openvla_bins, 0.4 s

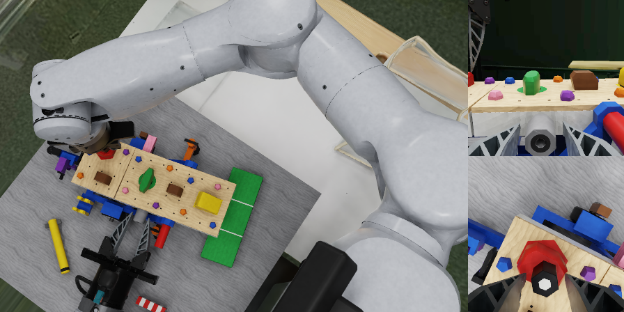R -233 -14 1002, 2 24 97, 99 -10 0, 27. L -171 117 1017, 34 -92 21, 94 34 -8, 31. Camera 1240, 0 -23 -97

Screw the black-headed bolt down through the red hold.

129 125 117 128 128 128 89 125 135 126 128 128 128 101
